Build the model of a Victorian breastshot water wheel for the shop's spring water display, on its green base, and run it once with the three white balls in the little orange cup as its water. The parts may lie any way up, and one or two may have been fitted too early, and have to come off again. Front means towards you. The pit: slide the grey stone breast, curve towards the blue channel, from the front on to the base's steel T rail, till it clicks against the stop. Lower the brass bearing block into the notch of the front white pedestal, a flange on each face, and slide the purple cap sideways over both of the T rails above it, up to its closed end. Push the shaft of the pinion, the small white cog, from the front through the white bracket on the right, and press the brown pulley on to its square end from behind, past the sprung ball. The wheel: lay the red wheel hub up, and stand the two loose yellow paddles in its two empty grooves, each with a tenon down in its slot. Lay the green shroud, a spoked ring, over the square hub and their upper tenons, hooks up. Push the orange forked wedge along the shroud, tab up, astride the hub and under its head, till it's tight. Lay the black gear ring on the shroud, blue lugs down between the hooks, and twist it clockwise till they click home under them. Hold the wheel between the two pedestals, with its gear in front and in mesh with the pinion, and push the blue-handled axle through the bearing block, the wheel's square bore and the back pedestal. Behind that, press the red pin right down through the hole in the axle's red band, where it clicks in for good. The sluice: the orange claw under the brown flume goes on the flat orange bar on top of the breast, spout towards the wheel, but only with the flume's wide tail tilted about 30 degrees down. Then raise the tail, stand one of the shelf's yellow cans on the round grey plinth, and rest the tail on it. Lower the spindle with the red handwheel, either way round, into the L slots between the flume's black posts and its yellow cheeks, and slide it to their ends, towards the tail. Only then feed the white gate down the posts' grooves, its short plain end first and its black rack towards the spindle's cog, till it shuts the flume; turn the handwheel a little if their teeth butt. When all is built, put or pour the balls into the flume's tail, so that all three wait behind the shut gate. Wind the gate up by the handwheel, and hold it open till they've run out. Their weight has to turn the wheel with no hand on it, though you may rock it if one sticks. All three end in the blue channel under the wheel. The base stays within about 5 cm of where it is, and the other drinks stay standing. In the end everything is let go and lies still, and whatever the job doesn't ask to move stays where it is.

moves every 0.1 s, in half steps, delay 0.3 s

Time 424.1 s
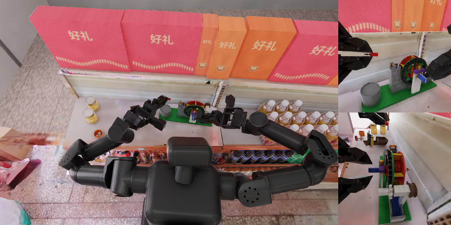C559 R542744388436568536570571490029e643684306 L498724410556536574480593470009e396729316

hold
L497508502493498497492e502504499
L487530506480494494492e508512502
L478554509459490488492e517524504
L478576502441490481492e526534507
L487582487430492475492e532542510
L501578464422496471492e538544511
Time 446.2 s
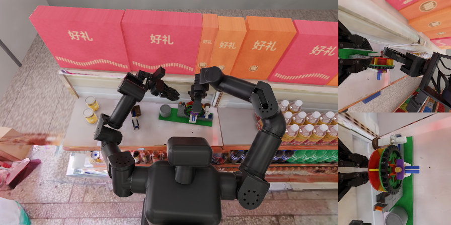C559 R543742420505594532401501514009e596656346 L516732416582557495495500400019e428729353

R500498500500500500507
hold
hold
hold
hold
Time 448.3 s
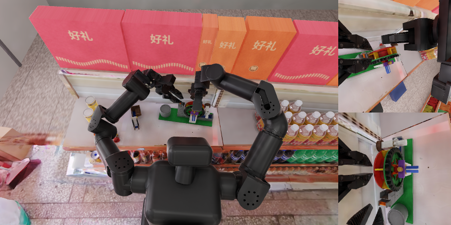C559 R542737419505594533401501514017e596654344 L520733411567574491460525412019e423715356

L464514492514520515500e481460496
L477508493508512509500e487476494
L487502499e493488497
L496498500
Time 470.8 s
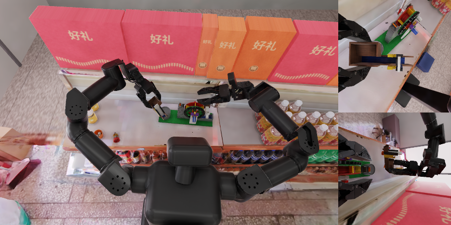C559 R541716406408538510511500599047e637694322 L485735407542589485428523435058e410673348

L528500522482452505490e531452500
L512508519484454508490e528454496
L498514511486458511490e527458495
L485514507487466513490e522464493
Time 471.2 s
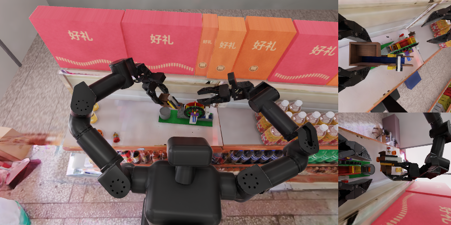C559 R541716406408538510511500599047e637694322 L498732412552585489458514410058e416665349

L486510504491476513490e518474495
L490506504495484508490e511484495
L497502499499494503490e505492497
hold
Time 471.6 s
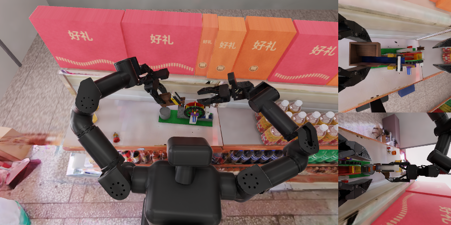C559 R541716406408538510511500599047e637694322 L497735414548587494485501401058e421657348

hold
hold
hold
L500502500
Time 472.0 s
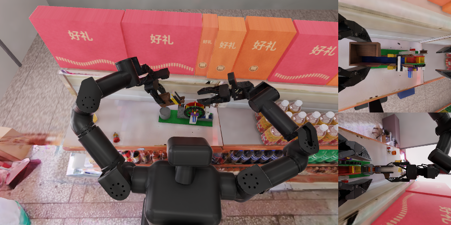C559 R541716406408538510511500599047e637694322 L496736414547588495490500401058e422656347

L500506500
L500508500
L499506498
L501506497
L499508498
L499508498
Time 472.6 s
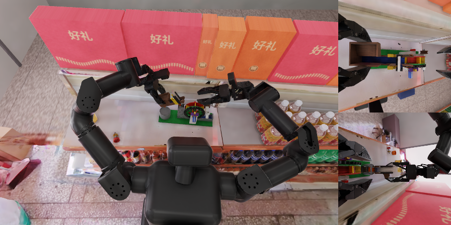C559 R541716406408538510511500599047e637694322 L496736414547588496490500400058e422656347

L497508499
L498504501
hold
hold
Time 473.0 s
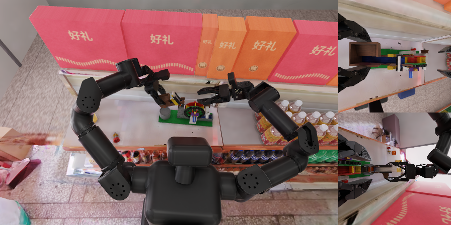C559 R541716406408538510511500599047e637694322 L496737414547588496490500401058e422656348

hold
L498502501500498500490
hold
hold
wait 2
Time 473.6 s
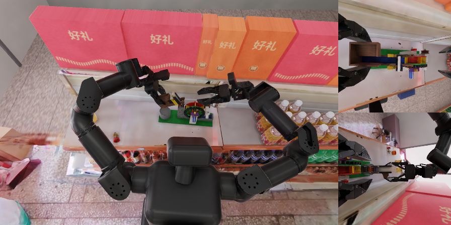C559 R541716406408538510511500599047e637694322 L496738414547588496491500400058e422656348

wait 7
L502502499
L502504499
L503506501
L504506500
L504508500
L503506498
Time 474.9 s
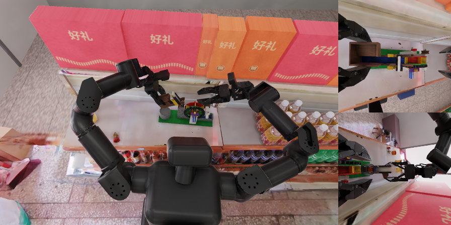C559 R541716406408538510511500599047e637694322 L496738414547588496491500400058e422656348

L503506498
L504506500
L504508500
L504508500
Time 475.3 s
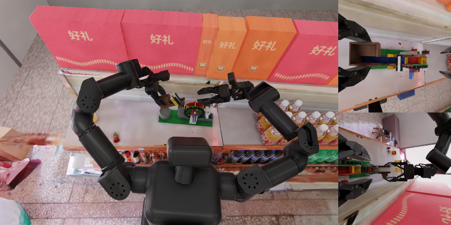C559 R541716406408538510511500599047e637694322 L496739414547588496491500400058e422657348

L504508500
L504506500
L503506498
L504506500
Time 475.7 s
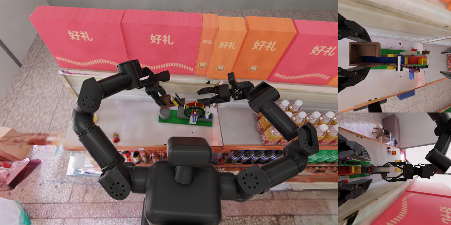C559 R541716406408538510511500599047e637694322 L497740414547588496491500400058e422657348

L504508500
L504508500
L504508500
L504506500
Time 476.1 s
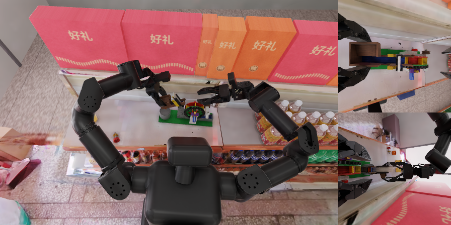C559 R541716406408538510511500599047e637694322 L498741414547588496491500400058e422657349

L502506499
L500500500
hold
hold
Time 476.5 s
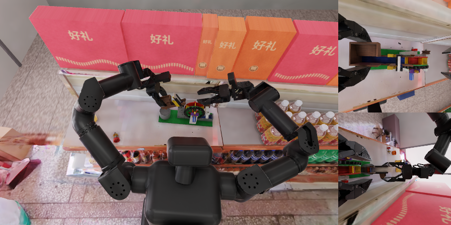C559 R541716406408538510511500599047e637694322 L498741414547588496491500400058e423657349

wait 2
L500496500501500509490
L500490500502500518490
L503486501504500521490
L503486501504500521490
L503484501502502522490
L504484500502502522490
L506482501503500524490
